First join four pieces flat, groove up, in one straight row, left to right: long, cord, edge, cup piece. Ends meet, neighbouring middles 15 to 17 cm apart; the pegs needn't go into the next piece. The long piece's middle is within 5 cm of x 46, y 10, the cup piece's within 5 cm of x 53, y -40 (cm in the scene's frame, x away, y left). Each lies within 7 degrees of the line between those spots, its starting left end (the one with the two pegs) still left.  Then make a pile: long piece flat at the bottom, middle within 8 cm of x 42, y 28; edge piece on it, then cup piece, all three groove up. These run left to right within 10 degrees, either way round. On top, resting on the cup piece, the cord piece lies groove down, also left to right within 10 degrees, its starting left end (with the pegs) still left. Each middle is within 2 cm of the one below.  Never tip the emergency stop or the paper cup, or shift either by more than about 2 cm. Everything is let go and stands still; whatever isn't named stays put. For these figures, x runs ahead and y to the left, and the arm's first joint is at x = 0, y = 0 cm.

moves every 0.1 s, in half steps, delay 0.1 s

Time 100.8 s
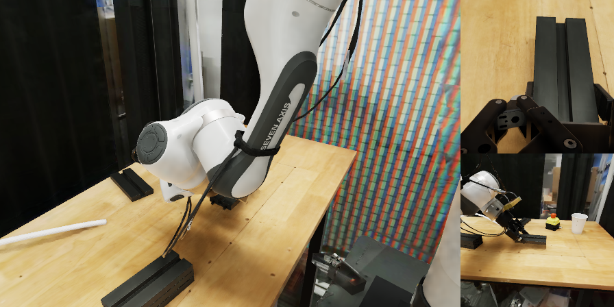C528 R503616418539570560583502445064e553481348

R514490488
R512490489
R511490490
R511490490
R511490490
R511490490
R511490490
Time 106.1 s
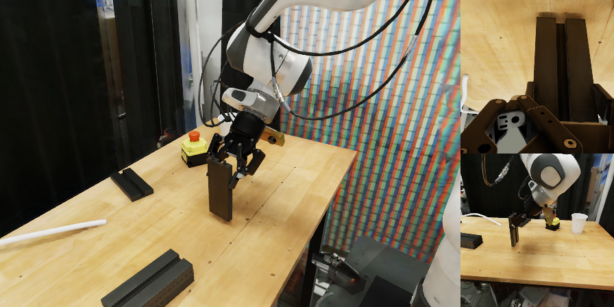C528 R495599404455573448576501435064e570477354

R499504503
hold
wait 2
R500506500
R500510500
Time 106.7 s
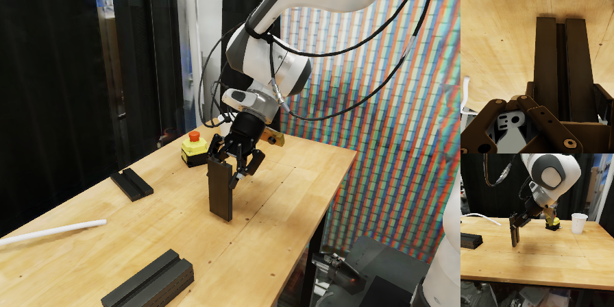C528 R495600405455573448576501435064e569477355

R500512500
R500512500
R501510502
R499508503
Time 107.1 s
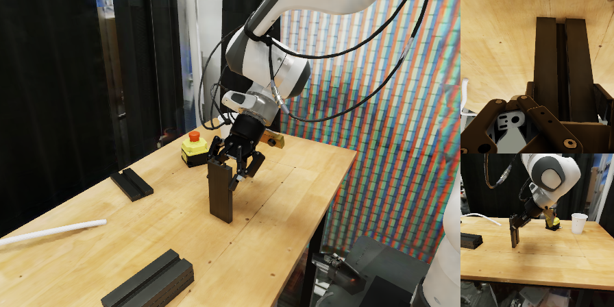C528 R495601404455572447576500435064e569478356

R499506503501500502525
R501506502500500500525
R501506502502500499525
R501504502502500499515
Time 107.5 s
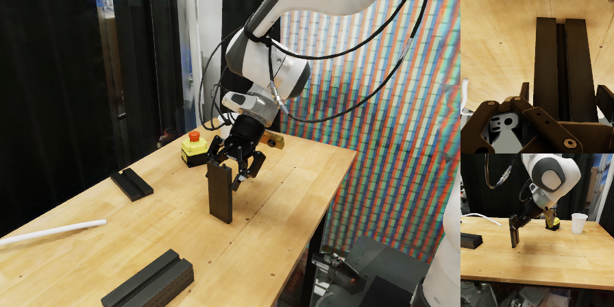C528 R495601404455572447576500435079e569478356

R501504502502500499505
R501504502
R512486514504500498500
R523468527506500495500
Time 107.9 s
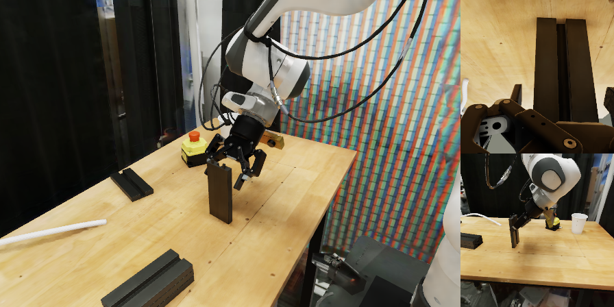C528 R495601405455572447576500435088e569478356

R532450533522500482500
R539438532538500465500
R533424521551500456500
R522416513560502451500
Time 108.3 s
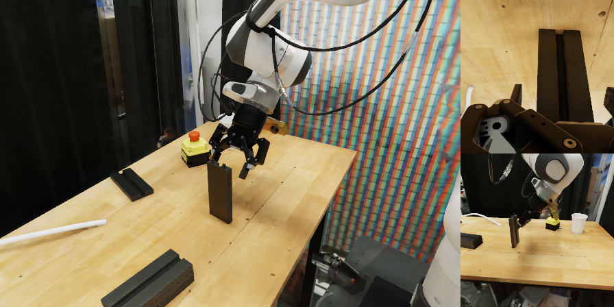C528 R499595412465583457577499436088e572476351

R513416498563504452500
R509420487563504452500
R503430476564504454500
R496438471564504454500
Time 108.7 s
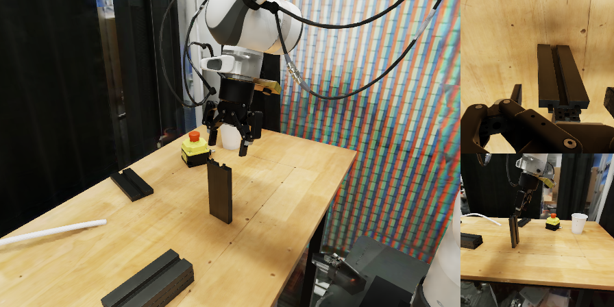C528 R498582411491598483577497437088e578472339

R484456463565504456500
R475470456565504456500
R474496453565502456500
R472514454564502454500
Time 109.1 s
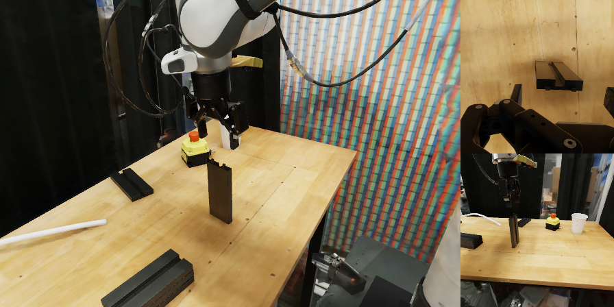C528 R494576405515598515577498436088e578471333

R478536471562502455500
R479552486560502456500
R482558505552502462500
R482556514546502467500
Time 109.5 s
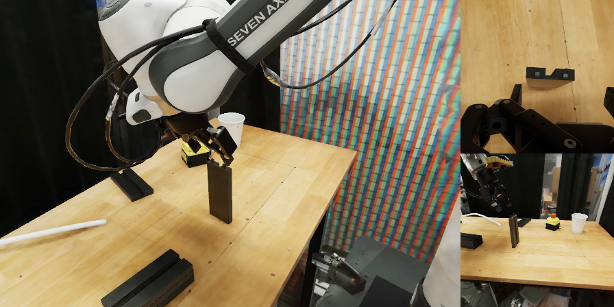C528 R493581399536585540577498436088e572472333

R483550515534502478500
R483544515525502487500
R484524513515500494500
R485506510511500499500
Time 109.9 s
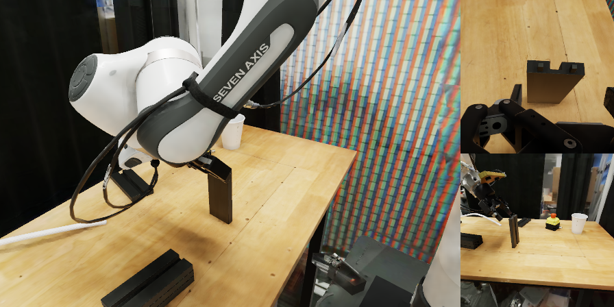C528 R493591400547572551576497435088e560476340

R486494507508498503500
R487490505508498503500
R490490503508498503500
R490492503508498503500
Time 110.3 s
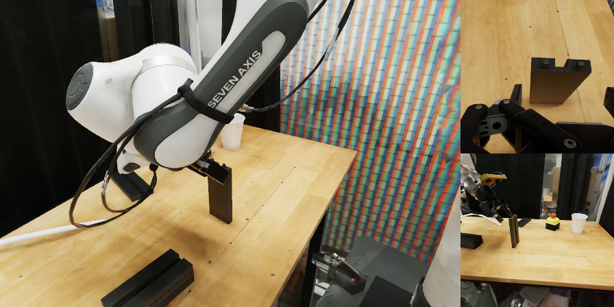C528 R492591400548572551575497434088e559477341

R492492502508498503500
R492492502508498503500
R492492502508498503500
R492492502508498503500
R492492502508496503500
R494494501505498502500
R496496500
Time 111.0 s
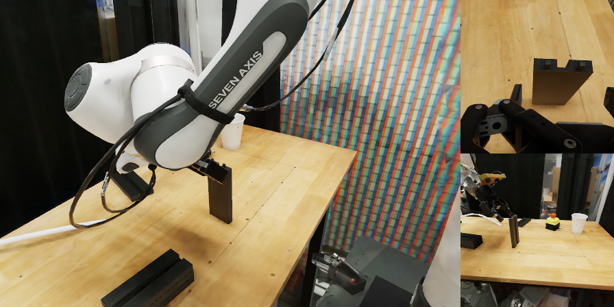C528 R491591401547571553576499434088e558477341

hold
hold
R507512510
R516526519
R523538527
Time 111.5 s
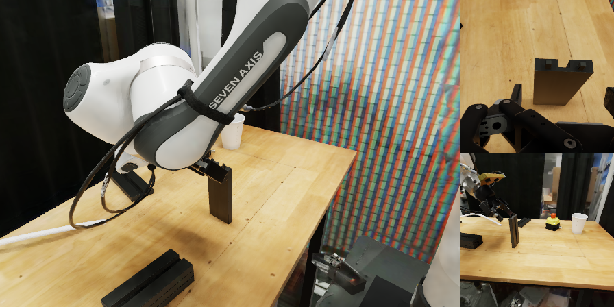C528 R491591401547570553575500434088e558477341

R528546528
R523544527
R517538520
R511526512500496504500
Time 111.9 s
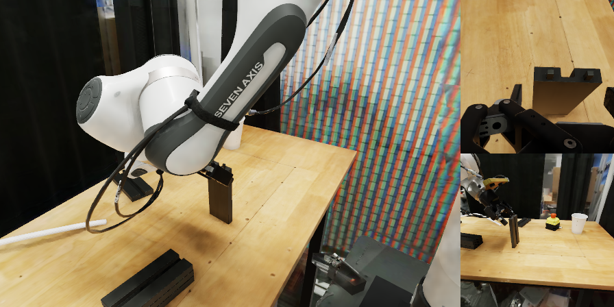C528 R495595405549569554575499434088e557478343

R505518506498496505500
R503514501498496505460
R503512501498496505460
R503512501498496505460
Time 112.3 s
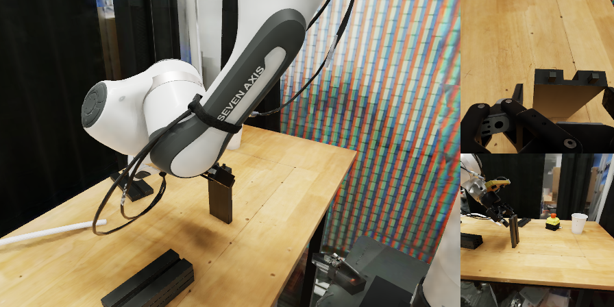C528 R495596406549569554575499434075e557478343

R503512501498496505470
R503512501498496505480
R503512501498496505481
R503512501498496505481
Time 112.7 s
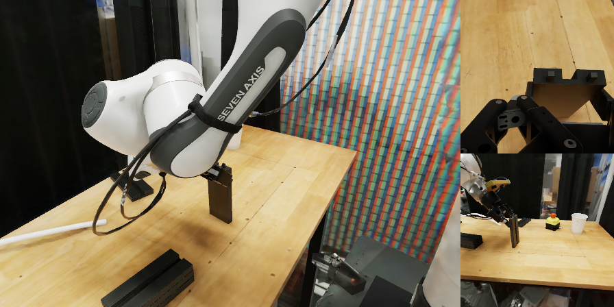C528 R495596406548569554575499434064e557478343

R504512500
R504512500
R504510500
R502512499
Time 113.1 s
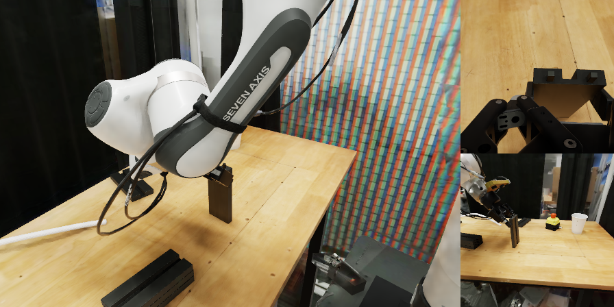C528 R496596406547570555576500435064e558478343

R502512499
R502512499
R502512499
R502512499
R502496499
R502480499
R502470499
R502462499
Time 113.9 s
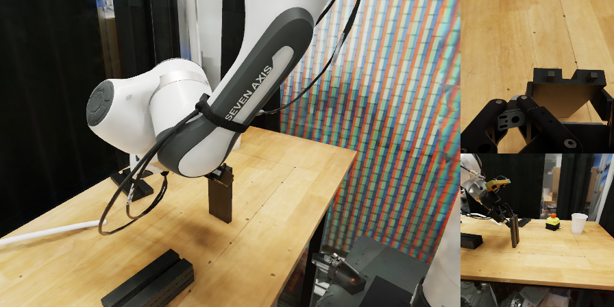C528 R495596406546570555576501435064e559477342

R504464498
R504470495
R506476495
R508480494
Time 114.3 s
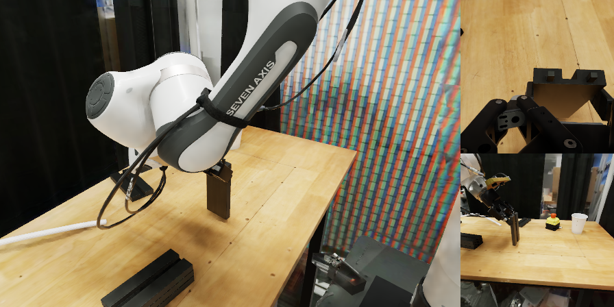C528 R495594406545570555577502436064e560477342

R508484494
R507486496
R507490496
R508492498
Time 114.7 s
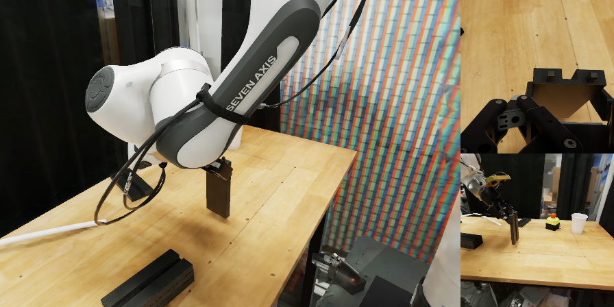C528 R495592406544571555577501436064e561476341

R508494498
R508492498
R507492496
R507492496
R507492496
R507492496
R507492496
R504494498
R502496499
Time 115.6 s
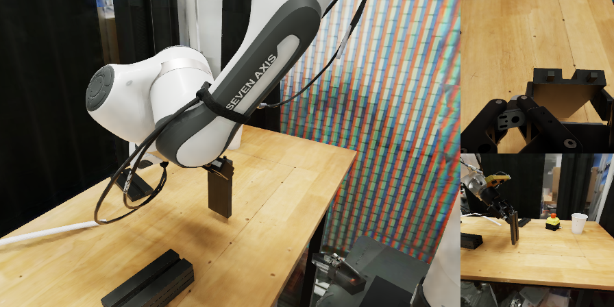C528 R496592406546571554576500435064e561476341

hold
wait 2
R490500485511516512490
R483502471521532523490
R467502449537556542490
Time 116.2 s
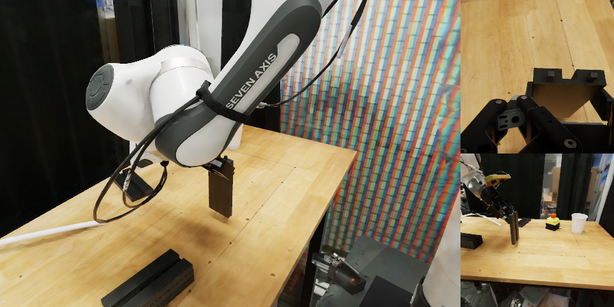C528 R496591405546571554574503433064e561476340

R456504432551572555490
R445504423557584563490
R441508420560590568490
R438512424561592570490
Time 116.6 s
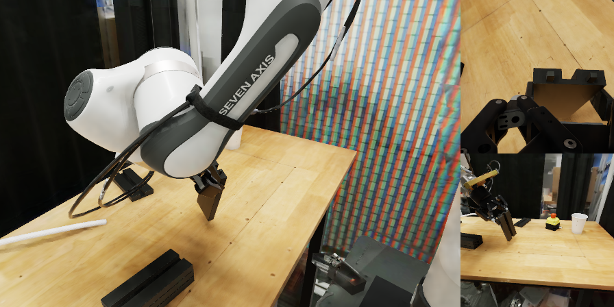C528 R492591395545571554541538417064e560476338

R438516426561594570490
R439518428561594570490
R438518426561596570490
R437518425561596570490
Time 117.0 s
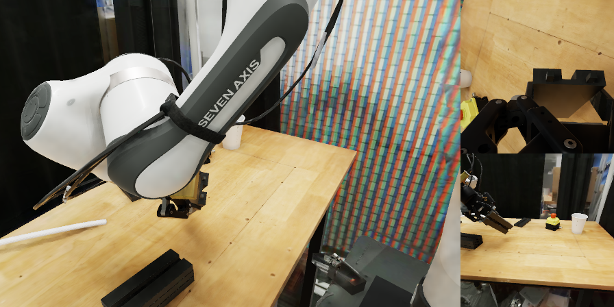C528 R485591381545571555476569431064e555478336

R437518425561596570490
R437518425560596568490
R437518425560596568490
R438518426560596568490
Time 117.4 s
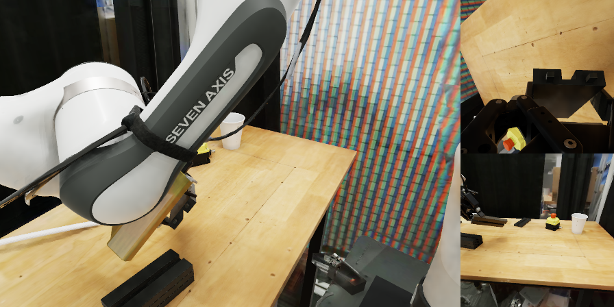C528 R478592370545571555432566470064e549480335

R438518426562596569490
R438520426562596569490
R438522426561596567490
R437536425556588561490
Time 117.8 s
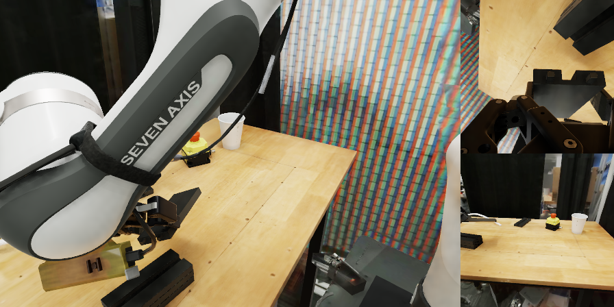C528 R471592358545571555410537525064e543484332

R437550425551582555490
R440576432534556536490
R447598440521534519490
R459596460513518507490
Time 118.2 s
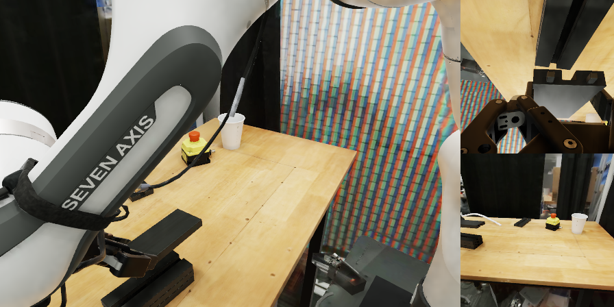C528 R464599345545571555421503561064e535490328

R467588474508512503490
R472560490505508502490e456546480
R474536498504506503490e471532483
R477522498
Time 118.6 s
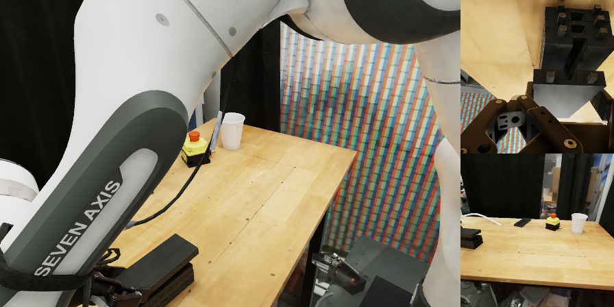C528 R462608342547569555423501564064e528496326

R479516498
R481516498
R484518499
R487520500
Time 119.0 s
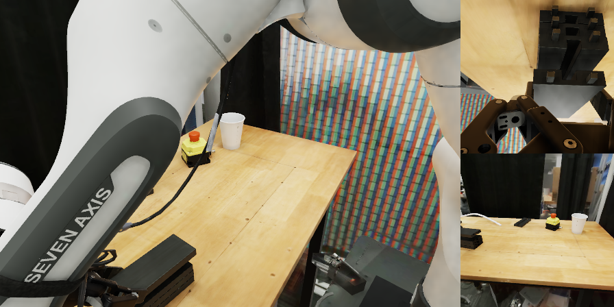C528 R461608342547569555424500565064e527497325

R490518498
R495512498
R496506497
hold
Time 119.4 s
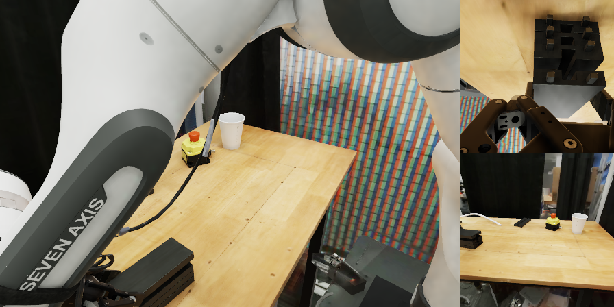C528 R460610342547569555424500565064e526498325

hold
hold
hold
hold
R500506500
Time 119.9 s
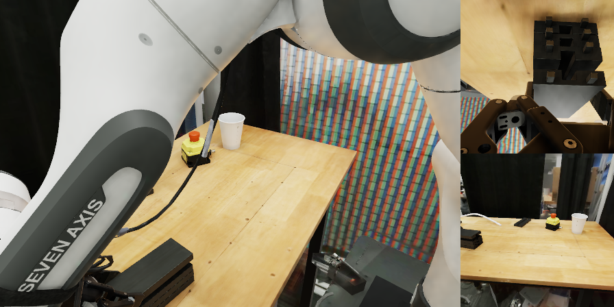C528 R460610342547569555424500565064e526499324

R500512500
R501514502
R501512502
R501508502500500500525
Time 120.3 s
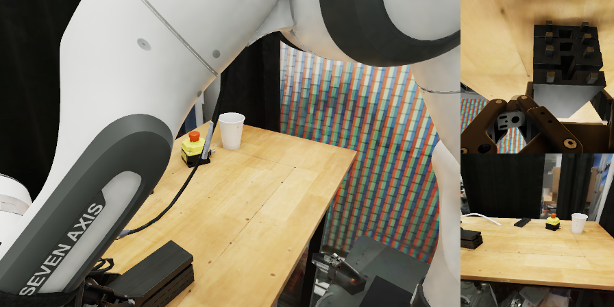C528 R460612342547570554424500565064e526499324

R500502500500500500525e503498483
R500500500500500500525e505498479
R500500500500498500515
R495476494499496498505
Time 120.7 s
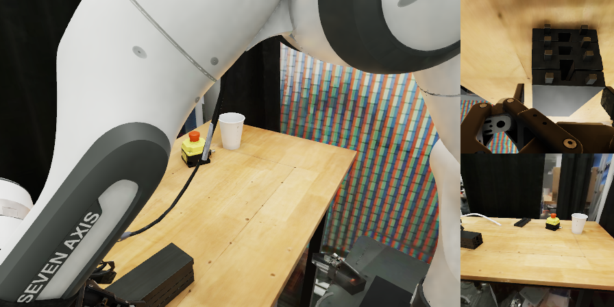C528 R459612342547569555425498567088e526499323

R492454488
R487430484
R489410483
R494414485497498495500e521478480
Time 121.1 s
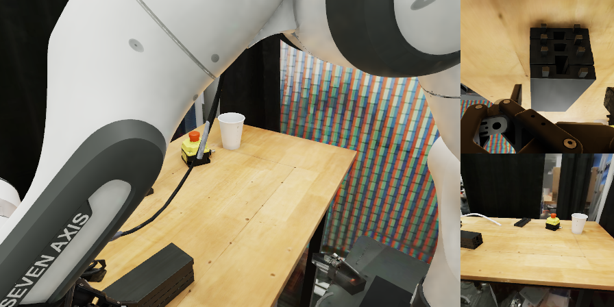C528 R457608340546570555425497566088e526499321

R500424487497498495500e520480481
R505448493499498494500
R510468497499498494500
R513482503499498494500
